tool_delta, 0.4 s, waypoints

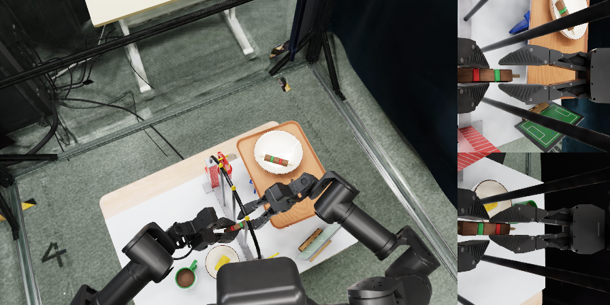R 25 1181 322, -74 57 -35, -42 0 91, 29. L -13 1190 302, 64 71 29, 42 0 -91, 21. Camera 1359, -2 90 44, 100 2 0

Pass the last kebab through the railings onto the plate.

R500500500499500501471 L499498500500500499523
